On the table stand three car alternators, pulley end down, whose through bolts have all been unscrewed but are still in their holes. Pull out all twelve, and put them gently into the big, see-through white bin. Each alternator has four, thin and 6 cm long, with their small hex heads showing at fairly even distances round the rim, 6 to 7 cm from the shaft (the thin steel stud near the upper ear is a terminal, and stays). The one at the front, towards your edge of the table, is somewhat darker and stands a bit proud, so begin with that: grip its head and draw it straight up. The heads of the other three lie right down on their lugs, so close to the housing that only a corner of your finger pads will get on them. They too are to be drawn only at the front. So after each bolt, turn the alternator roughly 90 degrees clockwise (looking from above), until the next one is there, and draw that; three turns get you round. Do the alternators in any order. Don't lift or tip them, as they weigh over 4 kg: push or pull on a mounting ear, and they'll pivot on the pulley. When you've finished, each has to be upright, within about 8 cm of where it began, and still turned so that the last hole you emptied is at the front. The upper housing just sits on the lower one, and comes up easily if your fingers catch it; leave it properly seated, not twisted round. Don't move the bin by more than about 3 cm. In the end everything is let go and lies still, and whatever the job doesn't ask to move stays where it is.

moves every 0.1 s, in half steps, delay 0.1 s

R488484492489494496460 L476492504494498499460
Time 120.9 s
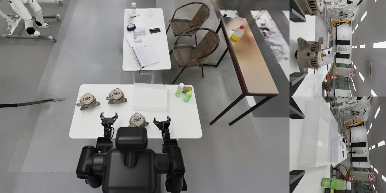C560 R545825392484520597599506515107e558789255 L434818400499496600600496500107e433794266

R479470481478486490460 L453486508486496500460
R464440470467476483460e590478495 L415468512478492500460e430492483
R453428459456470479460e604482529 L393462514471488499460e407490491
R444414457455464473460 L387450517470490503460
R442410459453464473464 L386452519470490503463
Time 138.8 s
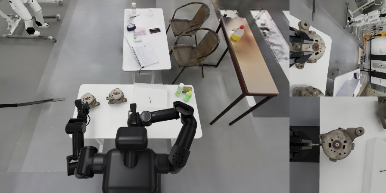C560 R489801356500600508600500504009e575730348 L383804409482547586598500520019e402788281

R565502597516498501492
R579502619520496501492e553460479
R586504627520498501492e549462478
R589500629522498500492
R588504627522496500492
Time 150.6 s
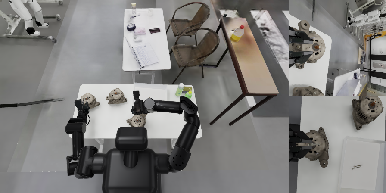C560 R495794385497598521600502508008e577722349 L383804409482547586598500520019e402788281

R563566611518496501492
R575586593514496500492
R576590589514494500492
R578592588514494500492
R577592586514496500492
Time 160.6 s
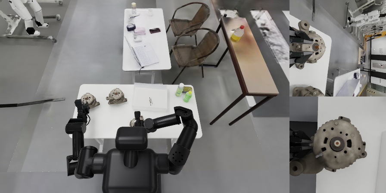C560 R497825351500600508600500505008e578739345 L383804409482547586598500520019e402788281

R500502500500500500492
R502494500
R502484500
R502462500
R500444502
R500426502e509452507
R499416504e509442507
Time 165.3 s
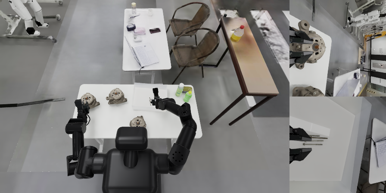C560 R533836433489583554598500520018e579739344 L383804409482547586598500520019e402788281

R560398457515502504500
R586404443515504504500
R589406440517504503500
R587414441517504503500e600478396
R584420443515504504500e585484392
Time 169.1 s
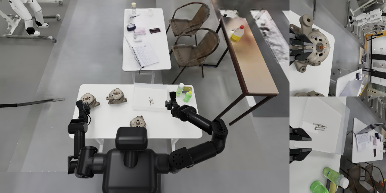C560 R559803413488571570599500516018e614725314 L381812413483548586598500520009e403788283

L496438503
L496474503
hold
hold
L527498506498504500491
L557496511496508501491
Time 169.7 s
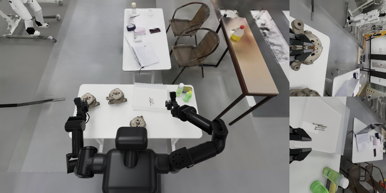C560 R559803413488571570599500516018e614725314 L382803413483547587598500520009e402787285

L603494519494516499491
L628492523492520499491
L640488527492520501491
L641486529492520501491
L643486529492522499491
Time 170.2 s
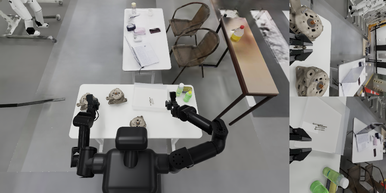C560 R559803413488571570599500516018e614725314 L408802417493554584600502507009e407788293

L643486529492522499491
L642488527492520499491
L642488527492520499491
L642486527492522501491e536478571
L640486527490522502491e533472574
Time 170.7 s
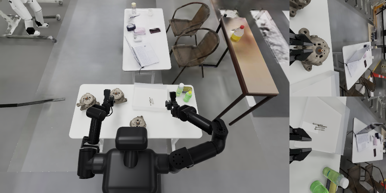C560 R559803413488571570599500516018e614725314 L446800424509561578599502487009e420786310

L635492528490520502491
L638492527492520501491
L636516524490522502491
L632536522490524502491e528458560
L611570518488524502491e511460551
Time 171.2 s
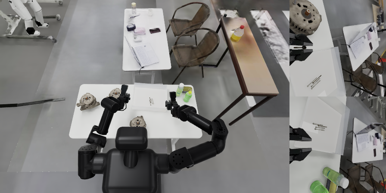C560 R559803413488571570599500516018e614725314 L477803430521568570595501470009e430779324

L586592518489522506491
L567604515491518506491
L564602509492518503491
L542590509494510503491e529472526
L524576512e528474524
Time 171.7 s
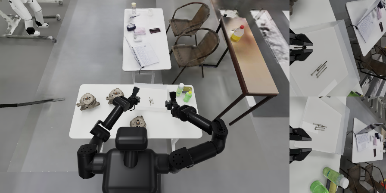C560 R559803413488571570599500516018e614725314 L497826433531573560589499455009e436772333

L506552513
L505536503
L504516501
L506506499
L506498499
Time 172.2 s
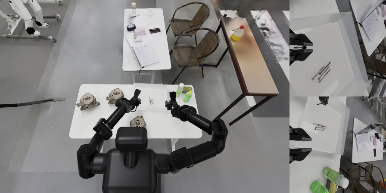C560 R559803413488571570599500516018e614725314 L498836435530574560589500454009e440769335

L504498499
hold
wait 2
L502502500500502500514
L502500500500502500510
L500496500500500500508
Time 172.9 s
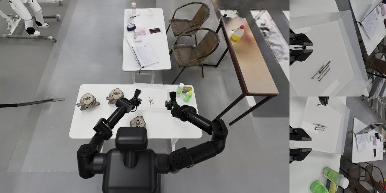C560 R559803413488571570599500516018e614725314 L499836435531574559589500454017e439768336

L500492500
L493466493e466496506
L485442486e446498505
L449448472504486501500
L421468454504470501500
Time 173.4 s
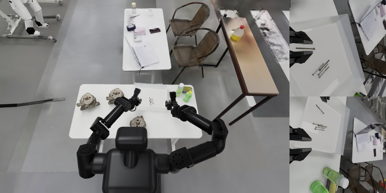C560 R559803413488571570599500516018e614725314 L497828433530574560590500456018e433770334

L393500431500458500540
L383506422502454498540
L377512417502452498540
L377514417502450500534
L377514417500450500522e453534400
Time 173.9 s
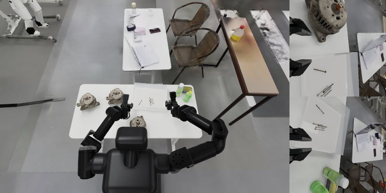C560 R559803413488571570599500516018e614725314 L469825417503572570600502493065e419784314

L378512417500452500511e453524404
L372510424502450502500
L374512428502448500500
L368524462502444500500
L363532495504440501500
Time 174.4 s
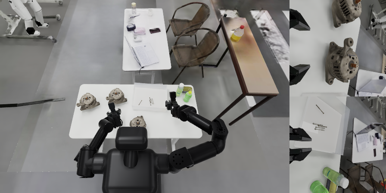C560 R559803413488571570599500516018e614725314 L437826400471570566592501539081e412790294

L377540539502442502500
L394546569502446500500
L407538587504450499500
L420534589504456499500
L443524571504468499500
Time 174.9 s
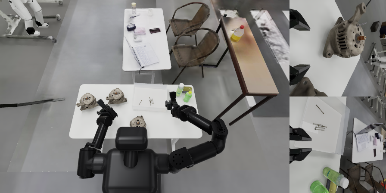C560 R559803413488571570599500516018e614725314 L406838414441567544561501580081e421789305

L462512549502478500500
L482506525500488500500e499478543
L496498511e491488518
L496496503
hold
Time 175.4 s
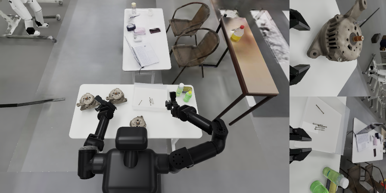C560 R559803413488571570599500516018e614725314 L402840420437567539552500585081e425783317

hold
L483514507500498500500
L466526516500496500500
L462530515
L470528513
L482518491500504500500
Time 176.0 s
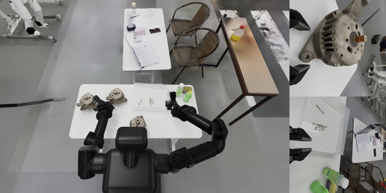C560 R559803413488571570599500516018e614725314 L395845423436567538551500586081e424782320

L493504473500508500500e457518461
L487504449500518500500e428528425
L479504439501526504500
L468508428501528506500
L457510428501530506500
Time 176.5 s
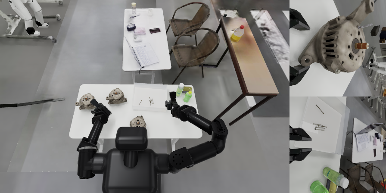C560 R559803413488571570599500516018e614725314 L393845415443566549563498577082e412785308

L446510432499530506500
L439510437499528504500
L432508449501528504500
L425506454501528506500
L419504465501526506500
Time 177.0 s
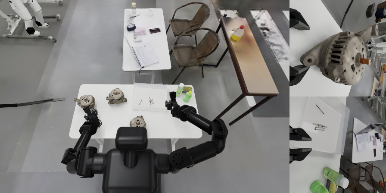C560 R559803413488571570599500516018e614725314 L382846403458563565583497556082e392781289

L416502474501526506500
L414500486503526506500
L412500493503524506500
L417500502503522506500
L424498509503520506500
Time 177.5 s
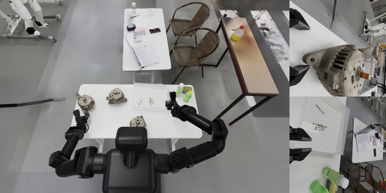C560 R559803413488571570599500516018e614725314 L363847400477560577595498530083e380771283

L443498512501514504500
L455496512501510504500
L488482488
L510470462
L537456455502504500500
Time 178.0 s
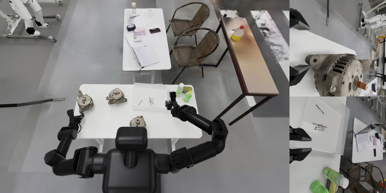C560 R559803413488571570599500516018e614725314 L356844400482558579598500522082e376767284

L547450455504508499500
L554422497511514502460e478466465
L558406531513518504460e484474489
L544402555514516502460
L530412558514514502466
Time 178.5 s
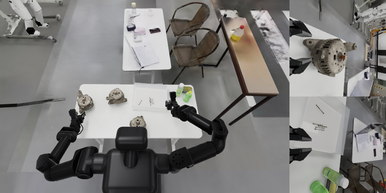C560 R559803413488571570599500516018e614725314 L369826399490552585599499512047e370760276

L518448548511510502477
L510480535506506501488
L505502515
L503502506
hold
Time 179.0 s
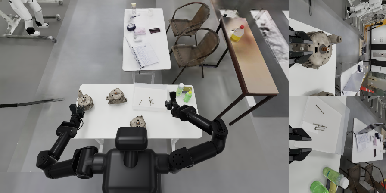C560 R559803413488571570599500516018e614725314 L372818407495547588600500506019e370759280

hold
hold
L503510504500504500500
L506518509500506500500
L503520508
L503518504
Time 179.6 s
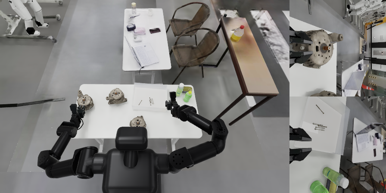C560 R559803413488571570599500516018e614725314 L373820408497547588600500503019e371760281

L500512502
L500508500
L500504500
L502506498
L502506498500500500481
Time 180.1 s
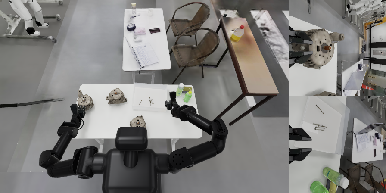C560 R559803413488571570599500516018e614725314 L373822409497546589600500503019e372762281

L502504498500500500481
L500506498498500500490
L500506498498500500492
L500506498498500500492
L501506496498500498492
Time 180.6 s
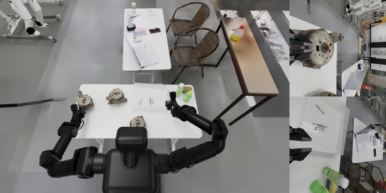C560 R559803413488571570599500516018e614725314 L373822409497546589600500503009e372762281

L501496496
L499488496
L500462498
L500442500
L500422500
L500412500
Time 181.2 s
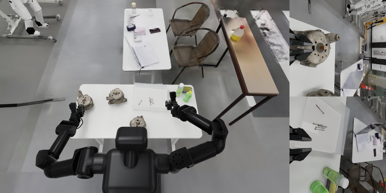C560 R559803413488571570599500516018e614725314 L373812409498548588600498503009e368757280

L498444500
L498482500
hold
hold
hold
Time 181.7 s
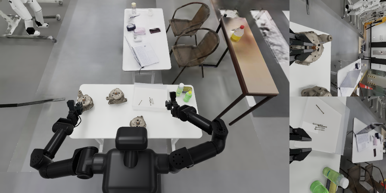C560 R559803413488571570599500516018e614725314 L373805409498547588600499503009e366751280

L531498505498504502492
L563498512496506503492
L609492522494512501492
L635490530494514501492
L646482536494516501492
L648482536494516499492
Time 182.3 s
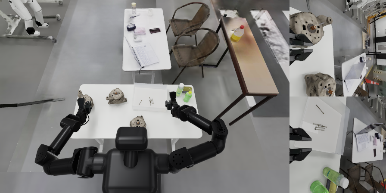C560 R559803413488571570599500516018e614725314 L398806413504554584600502494009e371758289

L648480536496516499492
L650482535494516499492
L650482535494516501492
L650480535494516499492
L648484534494516499492
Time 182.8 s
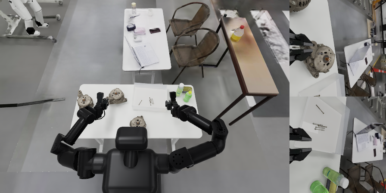C560 R559803413488571570599500516018e614725314 L431805419513560579598502482009e383767305

L648484534494514501492e593526584
L647486532492514501492e601518582
L649486532492516499492
L645494532492516501492
L645504532492516501492
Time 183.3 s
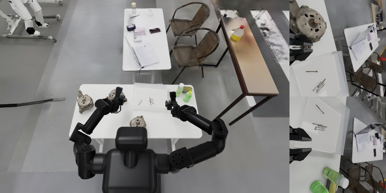C560 R559803413488571570599500516018e614725314 L467804426522567571595502469009e406772324

L635536528492516501492
L624564524490518502492
L598592516489516504492
L580600515490514504492
L549594514494508503492
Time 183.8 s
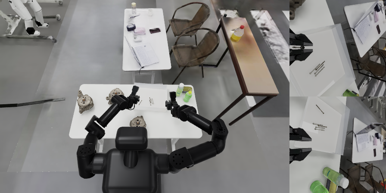C560 R559802413488571570599500516018e614725314 L496819433530573561590500456009e428767336

L529580515
L514556512
L509540503
L505516503
L502504500e499492506
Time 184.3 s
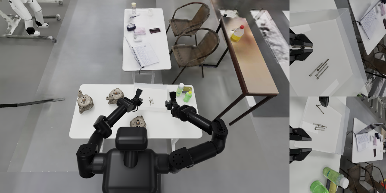C560 R559802413488571570599500516018e614725314 L502835435531574559589500454009e440765338

L504496501e495492507
L497498505
L496498503
L498500502
hold
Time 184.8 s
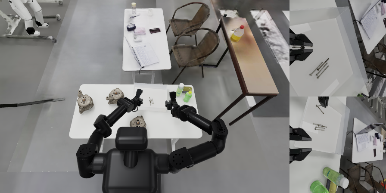C560 R559802413488571570599500516018e614725314 L502835435531574559589500454009e440764339

hold
L502498502
L502498502
L502498500
hold
L502498500500502498514
L500498500500500500511
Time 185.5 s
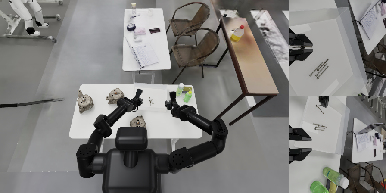C560 R559802413488571570599500516018e614725314 L502835435531574559589500454009e439764339

L498496500500500500508
L500492500
L493466493
L488438488
L467438471502494500500e421510491
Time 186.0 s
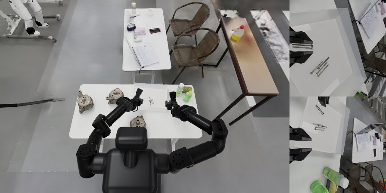C560 R559802413488571570599500516018e614725314 L502831434531575559588500453018e435765338

L448452454504490499500e407522475
L407480443506488501526
L382496441506484499526
L363514448504480499518
L365520456506480499505
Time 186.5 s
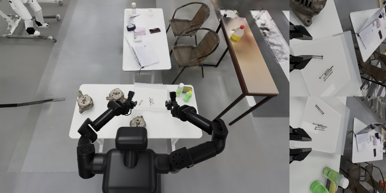C560 R559802413488571570599500516018e614725314 L482822423525571565593501463041e412770329

L361524461506480499500
L361526461504480499500
L360526461504480499500e425502415
L361526461504480499500e433496416
L361528461504480499500
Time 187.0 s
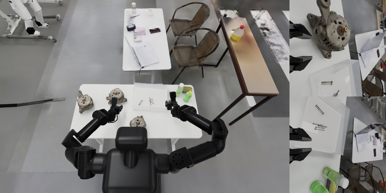C560 R559802413488571570599500516018e614725314 L448826414514567573598501480043e390772310

L361526461504482501500
L361526461504482501500
L361524461506480501500
L361526459504480501500
L361528459504482501500
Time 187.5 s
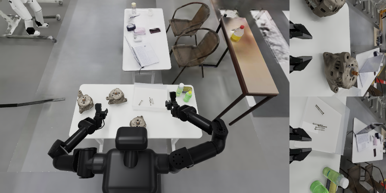C560 R559802413488571570599500516018e614725314 L415831405502562578600501497043e376766293

L359526459504482501500
L361528459502480502500e480478453
L366526462502482502500e487484458
L374522462504482499500
L404516472502486500500
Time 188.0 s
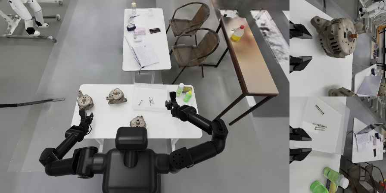C560 R559802413488571570599500516018e614725314 L378837396489558580599499514043e370759282

L436512478500490502500
L470504491
L489502496
hold
L496498503
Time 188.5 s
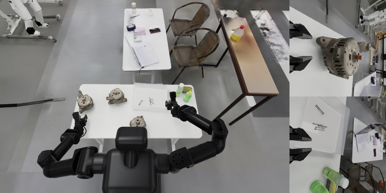C560 R559802413488571570599500516018e614725314 L370839393485558580598500519043e369758279

L496498503
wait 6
L482510503510498500500
L463520508519496503500
L465534520511496502500
L480536538
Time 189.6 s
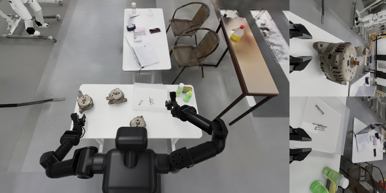C560 R559802413488571570599500516018e614725314 L365841395483552584598500520043e372762280

L480516538
L478506526
L463502520500494500500
L455502522500490498500
L443498534500486500500
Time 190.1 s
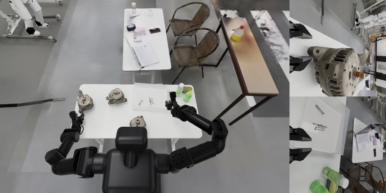C560 R559802413488571570599500516018e614725314 L359845402481552584598499522044e377768287

L439496545500484500500
L447492560500486500500
L456492566500486500500
L470490572502486500500
L480490572502488500500
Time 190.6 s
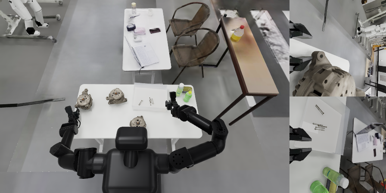C560 R559802413488571570599500516018e614725314 L345846413471553579594500534045e383770299

L490490559502492500500
L494490548502494500500
L505482503
L519470466
L528464412502504502500
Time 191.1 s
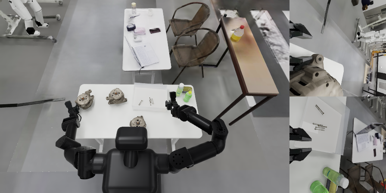C560 R559802413488571570599500516018e614725314 L343843421466553578591499540044e387769308

L532466375500506502500
L551460382500512502474
L567454404501514504474e451448393
L586442469503514504482e475468445
L595436522502514502495
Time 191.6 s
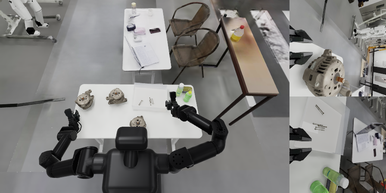C560 R559802413488571570599500516018e614725314 L357829399471549582594500533020e372762281

L591430558504512501500
L580432566504508501500
L553464552504506501500
L533490537504504499500
L513508516
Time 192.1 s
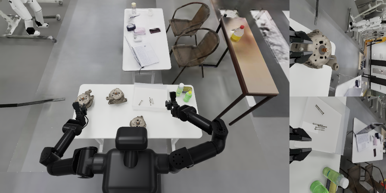C560 R559802413488571570599500516018e614725314 L373817411476547585596500527019e372762285

L507502507
hold
L504502499
L504502497
L504502497
L502502498
L502502500
hold
hold
L502504498
L502504498
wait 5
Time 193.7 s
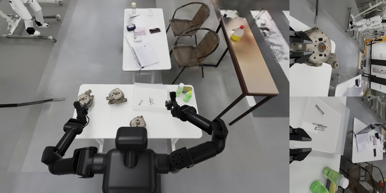C560 R559802413488571570599500516018e614725314 L374818412477547585596499527019e373763286

hold
hold
L496516501500502500500
L492530501500504500500
L496526501
L498510502
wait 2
